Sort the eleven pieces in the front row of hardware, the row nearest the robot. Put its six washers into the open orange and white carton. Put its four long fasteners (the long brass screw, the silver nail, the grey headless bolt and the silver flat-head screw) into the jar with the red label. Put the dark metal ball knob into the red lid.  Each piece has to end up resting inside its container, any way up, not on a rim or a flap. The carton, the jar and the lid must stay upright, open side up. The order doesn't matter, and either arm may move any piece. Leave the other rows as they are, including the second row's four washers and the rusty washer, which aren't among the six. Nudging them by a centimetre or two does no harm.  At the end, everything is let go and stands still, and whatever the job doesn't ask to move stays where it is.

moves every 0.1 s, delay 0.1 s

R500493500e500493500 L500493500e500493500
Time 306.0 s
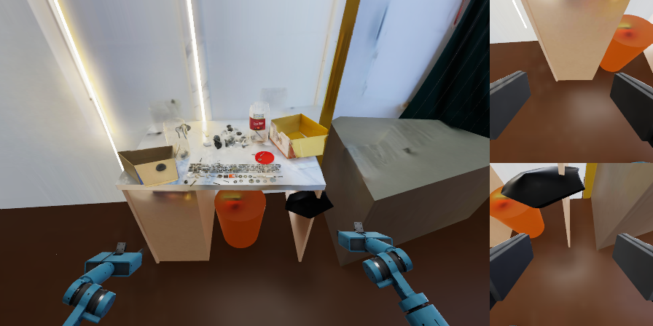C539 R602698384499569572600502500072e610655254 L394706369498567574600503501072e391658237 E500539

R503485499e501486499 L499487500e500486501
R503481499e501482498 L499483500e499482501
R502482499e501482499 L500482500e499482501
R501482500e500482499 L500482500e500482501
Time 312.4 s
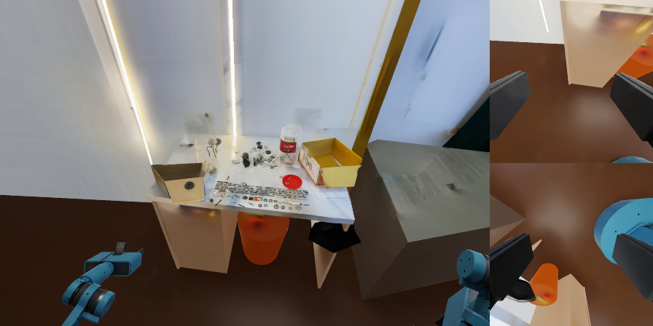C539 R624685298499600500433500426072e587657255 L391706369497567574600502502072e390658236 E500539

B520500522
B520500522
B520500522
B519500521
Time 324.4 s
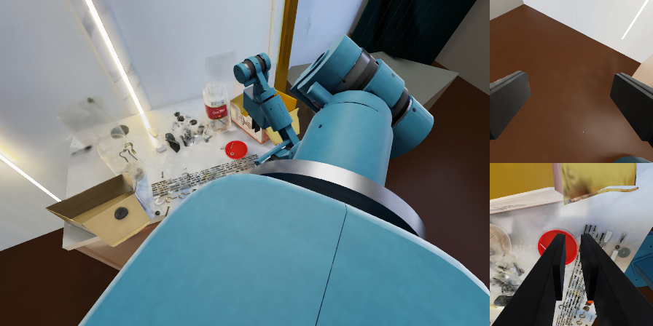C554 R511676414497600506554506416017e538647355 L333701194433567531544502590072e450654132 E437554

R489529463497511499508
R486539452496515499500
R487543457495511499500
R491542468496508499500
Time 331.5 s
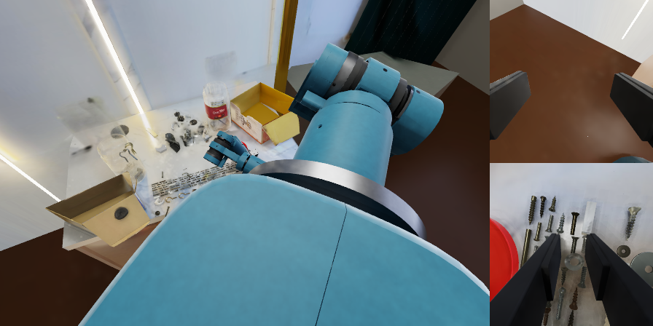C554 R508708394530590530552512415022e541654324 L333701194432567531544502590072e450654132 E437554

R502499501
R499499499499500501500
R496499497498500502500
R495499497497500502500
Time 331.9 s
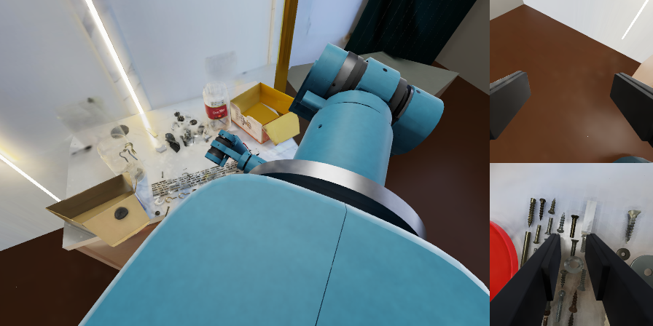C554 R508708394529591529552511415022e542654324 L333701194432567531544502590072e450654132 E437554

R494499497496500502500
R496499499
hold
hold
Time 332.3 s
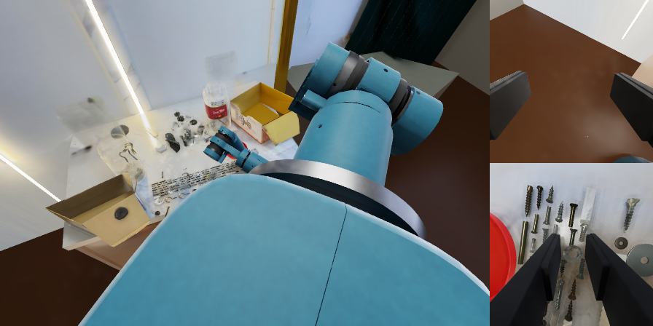C554 R506708393527593525551508415022e540654325 L333701194432567531544502590072e450654132 E437554

hold
R500501500
R500501500499500500500
R501501501
R501502501499501500500
hold
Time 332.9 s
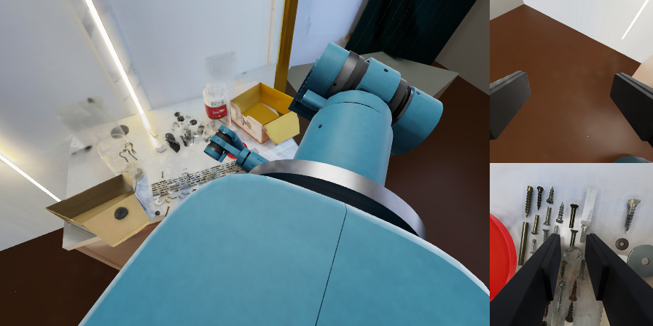C554 R506709393527593525551508414022e540654325 L333701194432567531544502590072e450654132 E437554

hold
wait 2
R500500500501500497500
R500500500503500494500
R499500499503500493500
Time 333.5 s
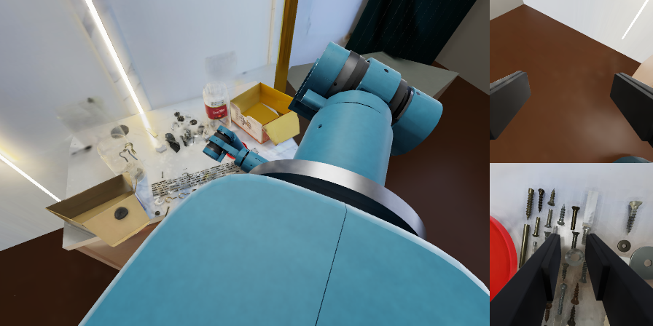C554 R507709393530592526551507414022e539654326 L333701194432567531544502590072e450654132 E437554

R499499499503500493500
R499499500502500497500
hold
hold
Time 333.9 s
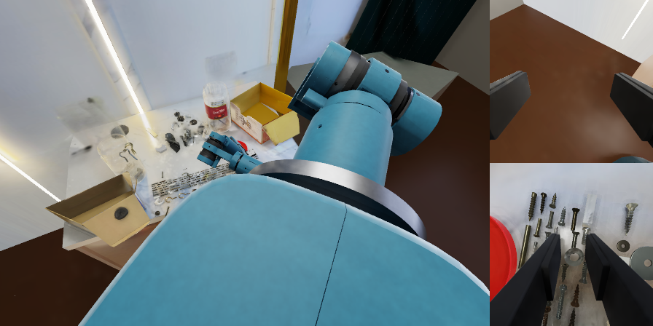C554 R507708393536589529551507414022e537654326 L333701194432567531544502590072e450654132 E437554

hold
hold
R500499499499500501500
R500497499499500503500
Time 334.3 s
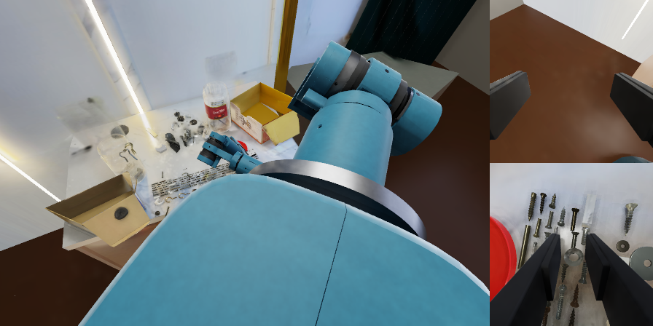C554 R506708393536589528551507414022e537654326 L333701194432567531544502590072e450654132 E437554

R500498500
R500500499499500502500
R500501500
hold
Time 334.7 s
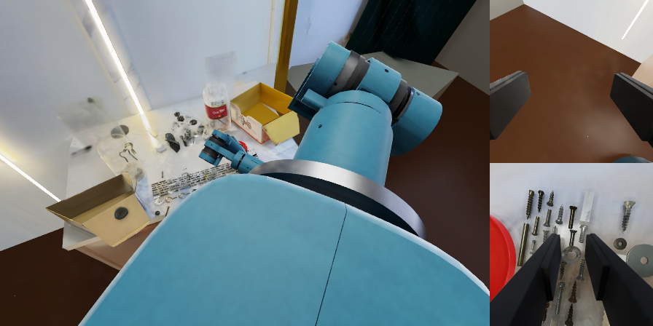C554 R506708393533590527551507414022e538654325 L333701194432567531544502590072e450654132 E437554

R500500500
R499501500
hold
hold
hold
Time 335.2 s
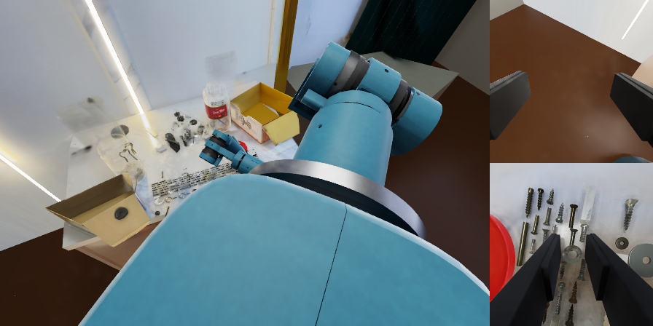C554 R506709393533590527551507414022e538654325 L333701194432567531544502590072e450654132 E437554

hold
R500499500500500500490
R500499500500500500490
R500500500500500500495
R500500500500500500495
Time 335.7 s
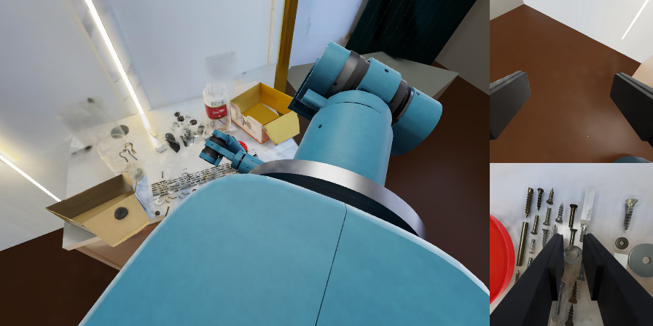C554 R506709393533590527551507414017e538654325 L333701194432567531544502590072e450654132 E437554

R500500500500500500495
R500499500500500500505
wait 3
R500490501498500502500
R500479501496500505500
R500479503495500508500
R500483504493500509500
R501491503496500505500
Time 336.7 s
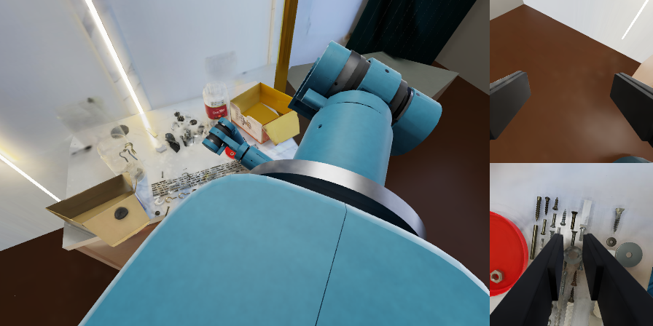C554 R506702393525595520551505414017e538654327 L333701194432567531544502590072e450654132 E437554

R500497502
hold
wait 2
R498488499
R496476498
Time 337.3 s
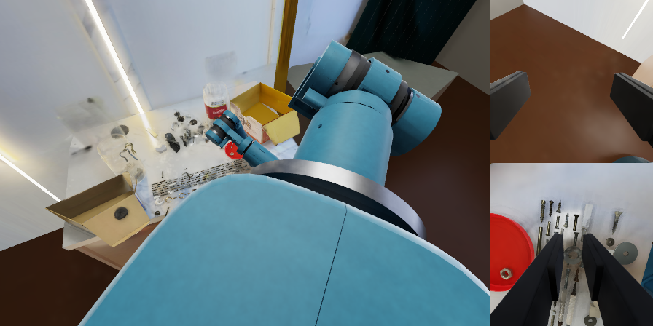C554 R507700393523596518550505414016e537653330 L333701194432567531544502590072e450654132 E437554

R498462516499498503500
R502452533498495504500
R508453549499495505500
R511458557499494506500
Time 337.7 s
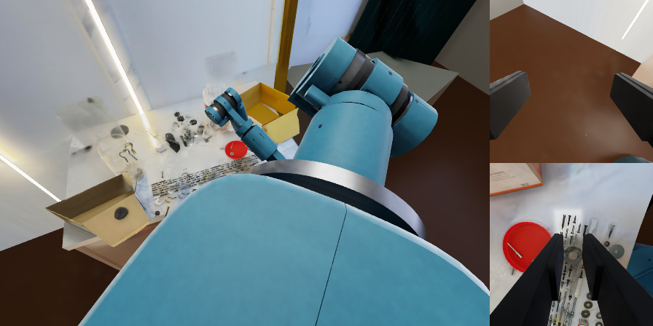C554 R507684402518597517555504416016e534651342 L333701194432567531544502590072e450654132 E437554

R515466563499494506500
R516473566499494507500
R517487568499493507500
R518498570499493506500
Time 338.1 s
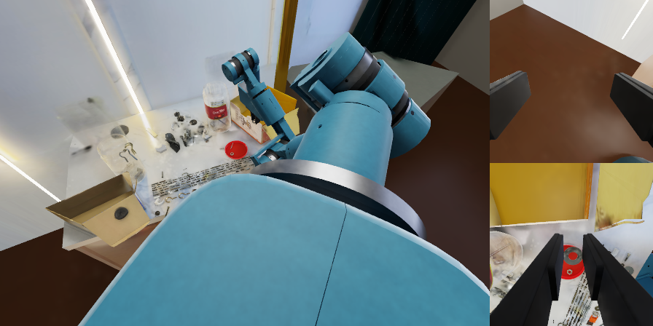C554 R512672428507599515563507423016e535642364 L333701194432567531544502590072e450654132 E437554

R518514565499494506500e513478534
R516526562499494506500e512480528
R511543547499496504500
R508553535499498502500
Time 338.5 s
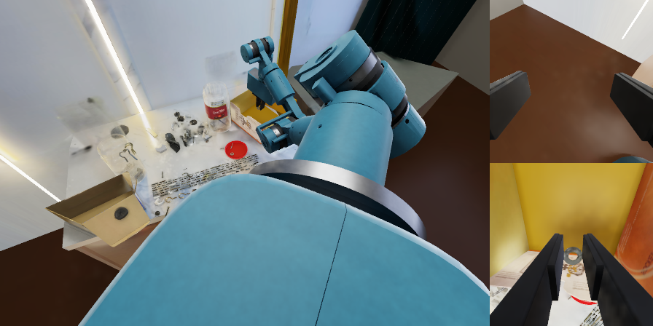C554 R517681455497599514570512430016e541634378 L333701194432567531544502590072e450654132 E437554

R502553518
R500546509
R499533503
R499521501
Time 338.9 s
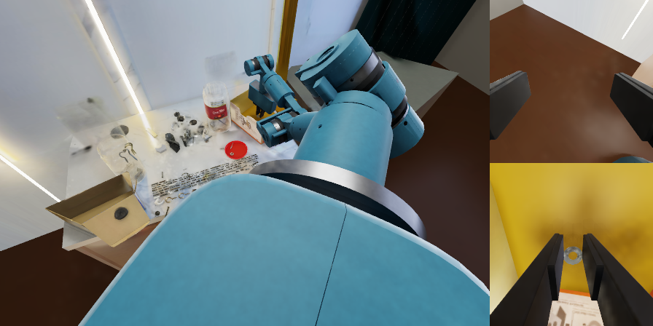C554 R518701463495599513571513431016e541632380 L333701194432567531544502590072e450654132 E437554

R499510501
R500502500
hold
hold
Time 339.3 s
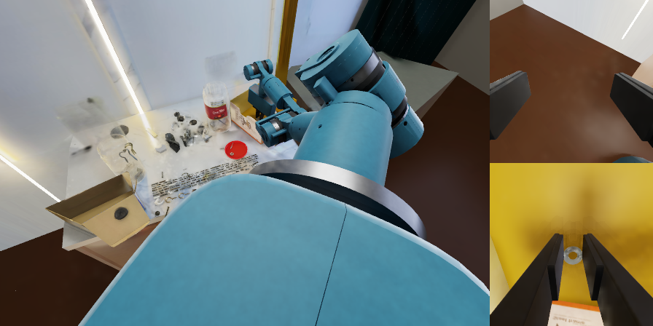C554 R517705463495599513571513431016e541632380 L333701194432567531544502590072e450654132 E437554

R500499500500500500526
R500497500500500500526
R501488499500500500515
R501480497
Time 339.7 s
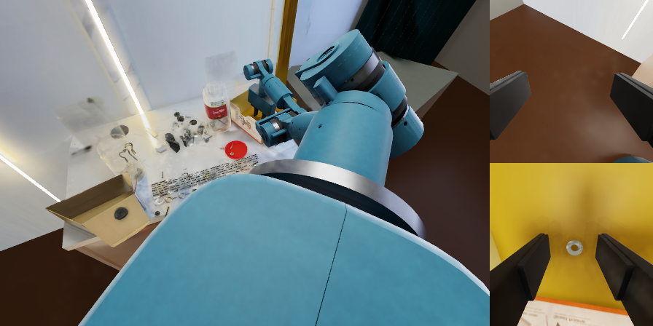C554 R517704463495599513571513431041e541632380 L333701194432567531544502590072e450654132 E437554

R501462493500501501500
R502447489500503501500
R501444478500512501500
R499446466499520502500
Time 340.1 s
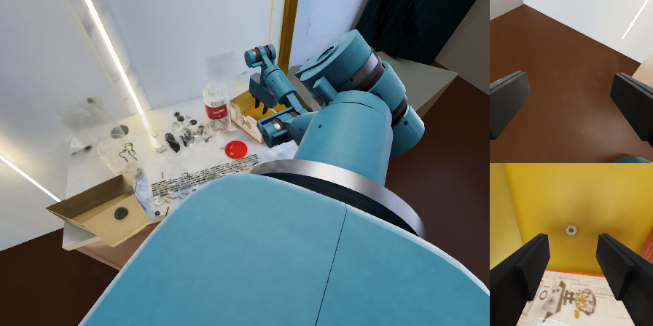C554 R518686458495599512567513427042e541633379 L333701194432567531544502590072e450654132 E437554

R496461454497528504500
R494473447496535504500
R492486444496537504500
R491494444497537504500
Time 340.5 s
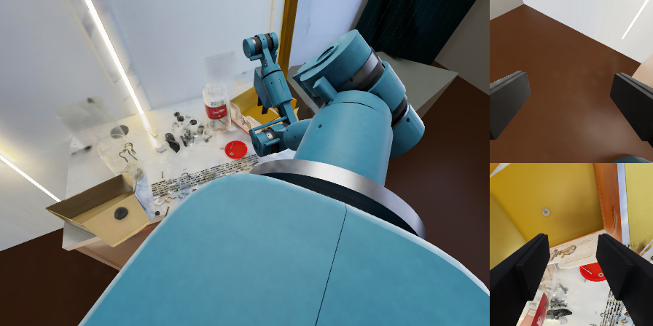C554 R518671438496599510526510404042e533638371 L333701194432567531544502590072e450654132 E437554

R491502443496538503500
R491507443496538502500
R491513442496537502500
R492518442496538502500
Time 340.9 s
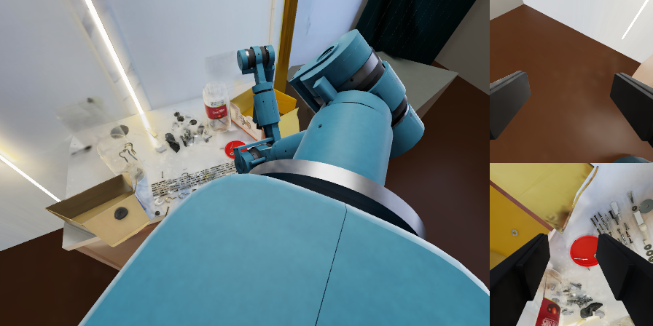C554 R515672415498600507468505405042e520645353 L333701194432567531544502590072e450654132 E437554

R492525442496538502500
R492530442497538501500
R492536444497536500500e476501430
R492539446496533501500
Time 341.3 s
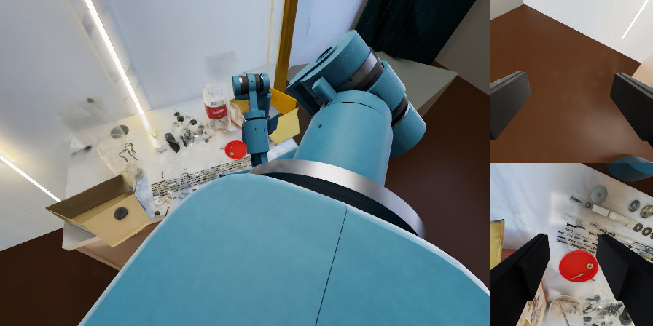C554 R513683391499600503421501439042e509648329 L333701194432567531544502590072e450654132 E437554

R494539461497522501500
R497538477498512500500
R500528489498505500500
R500519495e515505491
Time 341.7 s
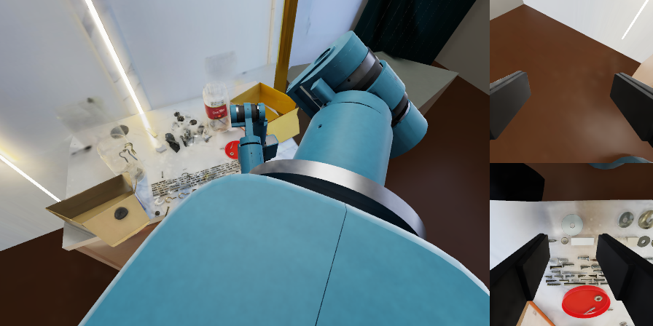C554 R511698378499600501406499465042e506648309 L333701194432567531544502590072e450654132 E437554

R500509499e513504496
R502502499
hold
hold
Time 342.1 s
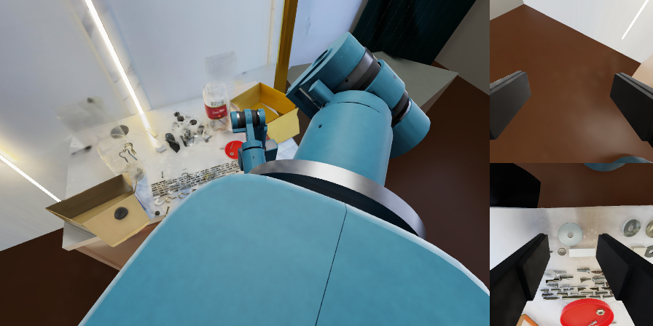C554 R511702377499600499406498465042e509649307 L333701194432567531544502590072e450654132 E437554

R501508500
R501517501
R502518500
R502515500e515504495
R502511499e516505497
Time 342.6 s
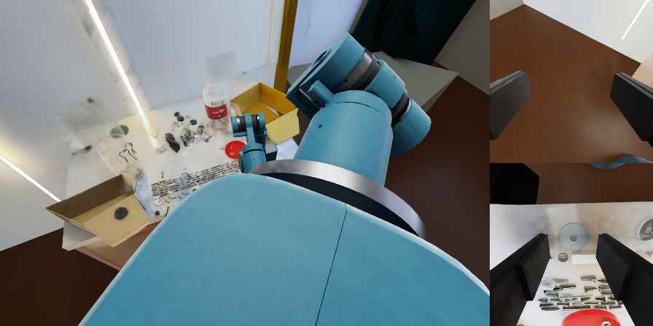C554 R511708378499600500406499465042e511649306 L333701194432567531544502590072e450654132 E437554

R503508500
R501503500
hold
hold
